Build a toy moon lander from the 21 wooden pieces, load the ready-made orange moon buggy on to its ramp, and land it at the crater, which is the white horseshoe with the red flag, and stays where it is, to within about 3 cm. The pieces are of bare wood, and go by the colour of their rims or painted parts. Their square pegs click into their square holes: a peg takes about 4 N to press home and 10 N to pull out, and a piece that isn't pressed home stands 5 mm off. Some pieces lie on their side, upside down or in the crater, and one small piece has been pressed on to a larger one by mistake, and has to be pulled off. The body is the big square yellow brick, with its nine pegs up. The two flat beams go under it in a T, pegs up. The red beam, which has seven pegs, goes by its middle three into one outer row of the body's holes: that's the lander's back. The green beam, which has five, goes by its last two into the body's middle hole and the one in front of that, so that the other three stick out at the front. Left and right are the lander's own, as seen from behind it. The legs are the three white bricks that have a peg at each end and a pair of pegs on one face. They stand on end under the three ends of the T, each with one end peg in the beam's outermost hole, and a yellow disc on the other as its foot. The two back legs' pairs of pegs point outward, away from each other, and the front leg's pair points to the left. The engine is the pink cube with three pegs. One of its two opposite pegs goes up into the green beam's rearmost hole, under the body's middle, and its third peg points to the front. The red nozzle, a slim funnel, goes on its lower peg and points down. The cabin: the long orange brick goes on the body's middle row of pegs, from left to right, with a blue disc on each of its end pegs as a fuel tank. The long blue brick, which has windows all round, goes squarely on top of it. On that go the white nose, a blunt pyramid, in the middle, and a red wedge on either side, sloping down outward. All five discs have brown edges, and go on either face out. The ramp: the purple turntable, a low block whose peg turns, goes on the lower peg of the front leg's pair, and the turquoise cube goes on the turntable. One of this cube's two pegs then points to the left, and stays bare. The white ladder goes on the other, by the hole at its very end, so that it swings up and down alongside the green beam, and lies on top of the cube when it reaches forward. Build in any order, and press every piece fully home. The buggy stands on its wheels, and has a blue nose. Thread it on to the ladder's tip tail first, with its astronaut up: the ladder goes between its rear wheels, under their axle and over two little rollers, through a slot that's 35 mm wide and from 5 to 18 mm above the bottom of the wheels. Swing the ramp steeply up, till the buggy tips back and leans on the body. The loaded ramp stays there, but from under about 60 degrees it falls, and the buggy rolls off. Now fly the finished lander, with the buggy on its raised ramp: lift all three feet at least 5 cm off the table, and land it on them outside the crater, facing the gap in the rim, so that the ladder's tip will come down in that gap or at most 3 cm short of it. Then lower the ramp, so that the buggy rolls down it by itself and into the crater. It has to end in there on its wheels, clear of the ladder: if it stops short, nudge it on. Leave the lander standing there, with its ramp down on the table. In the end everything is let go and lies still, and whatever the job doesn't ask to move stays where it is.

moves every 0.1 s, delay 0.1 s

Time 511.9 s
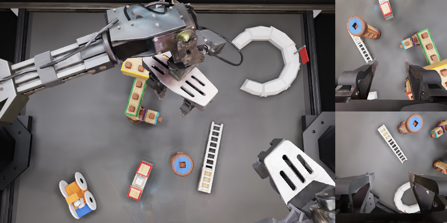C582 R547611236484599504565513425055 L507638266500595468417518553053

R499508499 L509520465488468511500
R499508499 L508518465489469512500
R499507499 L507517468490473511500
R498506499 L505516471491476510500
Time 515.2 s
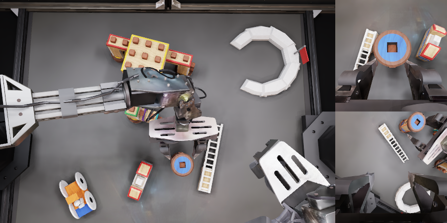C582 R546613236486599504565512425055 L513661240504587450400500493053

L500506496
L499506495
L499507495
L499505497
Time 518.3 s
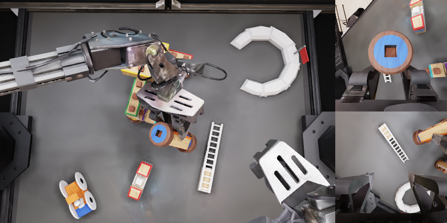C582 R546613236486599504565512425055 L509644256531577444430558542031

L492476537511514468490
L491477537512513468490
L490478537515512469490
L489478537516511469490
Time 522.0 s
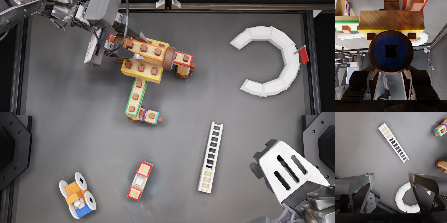C582 R546613236486599504565512425055 L492636300584551479525500597031

L499502502
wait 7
L500500500
L500501500
hold
L500503500500500501490
L500504499
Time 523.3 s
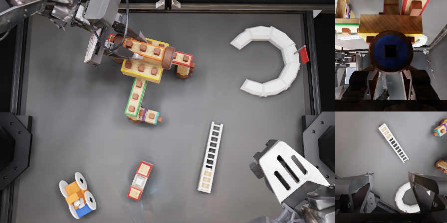C582 R546613236486599504565512425055 L491637301583551479524500597031

L501506500499500501490
L500507500498499501490
L500507500
L500506500
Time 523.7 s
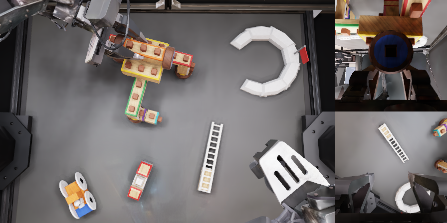C582 R546613236486599504565512425055 L492638301583551479523502597031

L499506499
L499506500
L499507500
L499506500
L499505500
L499506500
L499505500
L499505499
L499505500
L499505500
L499506500
L499505500
L499505500
L499506500
L499500500501500501490
L499495500502500500490
L498495499
L498496498
L499497498
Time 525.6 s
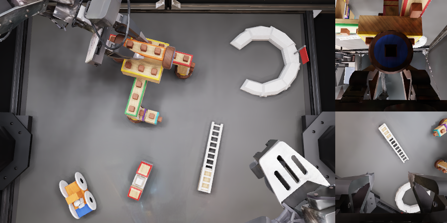C582 R546613236486599504565512425055 L491637301583551480523501597031

L499497498501501500490
L500499498500501501490
L499501498
L500504498
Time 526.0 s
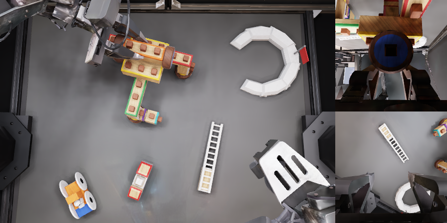C582 R546613236486599504565512425055 L491638301583551480523502597031

L500505498500502501490
L500506497
L500505497
L500504499
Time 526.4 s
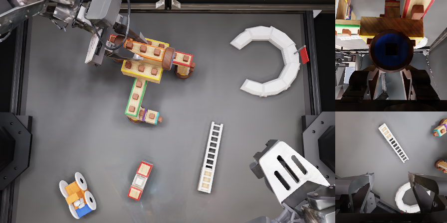C582 R546613236486599504565512425055 L491639301583552478524503597031

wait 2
L498509499501500502490
L496518500502499503490
L493525500502499504490
L491532501502499505490
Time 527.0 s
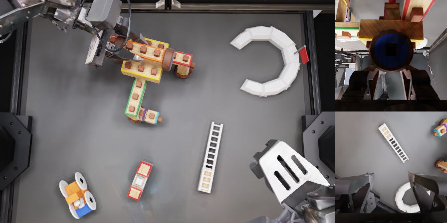C582 R546613236486599504565512425055 L491640301583552480524501597031

L491530500501499505490
L492524501500499505490
L492524501500499506490
L492525501499499505490
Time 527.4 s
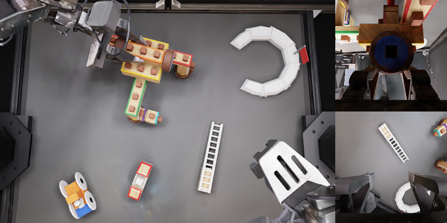C582 R546613236486599504565512425055 L491641301583552480523499597031

L491525501499499504490
L492525501499499506490
L493524500500499509490
L492524501500499508490
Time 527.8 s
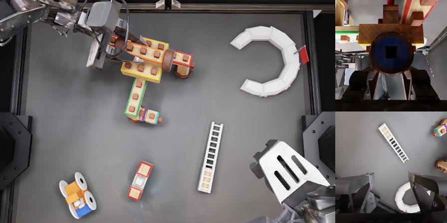C582 R546613236486599504565512425055 L491641301584551481523499597031

L491525502500499506490
L494516502500500504490
L497509500500500502490
L499503501500500500490
L502495500500501498490
L501497500
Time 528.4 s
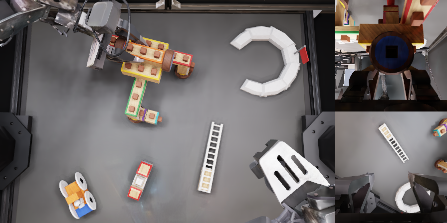C582 R546613236486599504565512425055 L491641301584551481523499597031

hold
hold
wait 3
L501499500500500500514
L501500500500500500509
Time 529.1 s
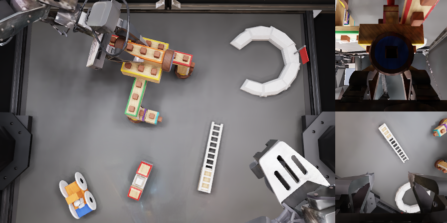C582 R546613236486599504565512425055 L491641301583551480523499597036

L500499501500500500507
L501496500
L501496501
L501496501
L495491504500499499510
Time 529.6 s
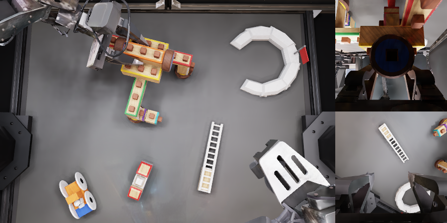C582 R546613236486599504565512425055 L491642300583552480524500597040

L490487505500499499510
L479479506501500499507
L470473507501502500500
L474474485504512504500
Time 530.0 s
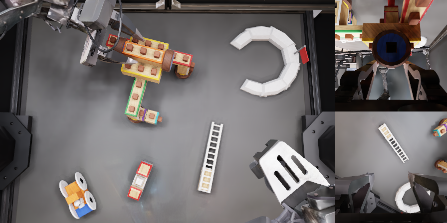C582 R546613236486599504565512425055 L486636302583551479525499597050

L482479463507522509500
L498487444511529511500
L508494438512532512500
L512499437513532512506
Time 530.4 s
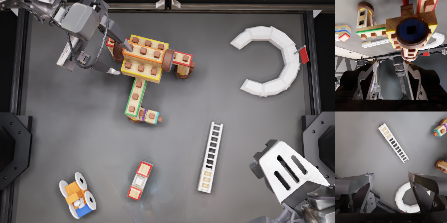C582 R546613236486599504565512425055 L483632286567564461553496585050

L511502440514531512506
L508507444516530512500
L506511447517529512500
L505515449518528511500
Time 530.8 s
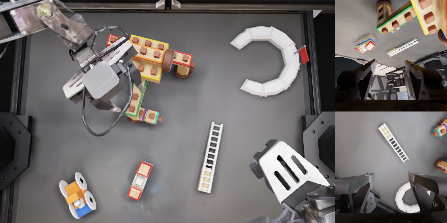C582 R546613236486599504565512425055 L486633266540579454581493558055

L503519451519528510500
L503523453520528508500
L503525455520528507500
L503528457521528505500
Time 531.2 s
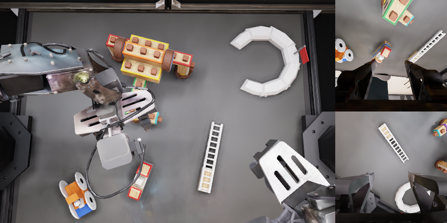C582 R546613236486599504565512425055 L486640249515592464597493524055

L503529458521528504500
L503528458520529502500
L502527457520529501500
L502527463518527499500
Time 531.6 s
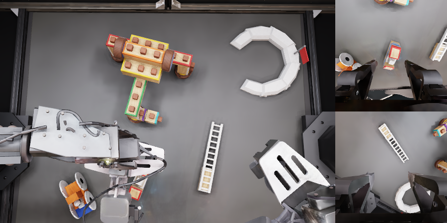C582 R546613236486599504565512425055 L487650234502599485599497489055

L502527466516525499500
L502528477511517499500
L501529486507511499500
L500527496504505500500
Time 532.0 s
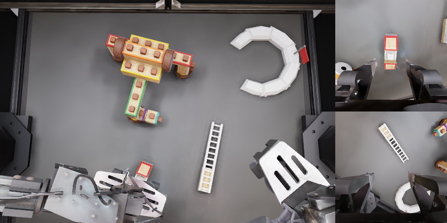C582 R546613236486599504565512425055 L488659224502600498594498466055

L498524500502502501500
L498515501
L497508500
L497505501
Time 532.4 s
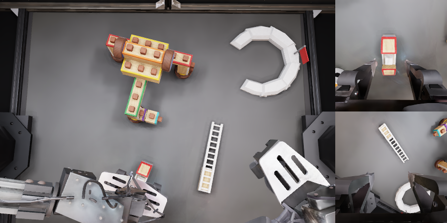C582 R546613236486599504565512425055 L488663224502600499594498465055

L497505500
L497505500
L496505500
L497504500
L499502500
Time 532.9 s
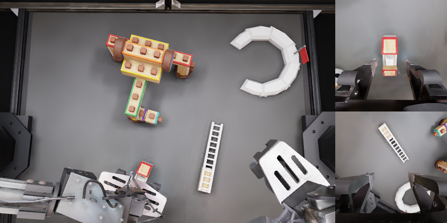C582 R546613236486599504565512425055 L488664224501600500594499465055

hold
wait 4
L500506500
L499513500
L500517500
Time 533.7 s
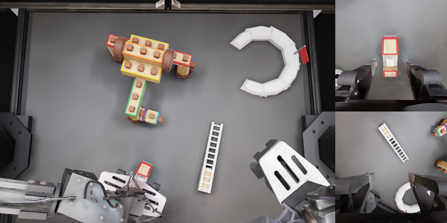C582 R546613236486599504565512425055 L487667224501600500593499464055

L499518500
L500515499
L500509500
L500508500
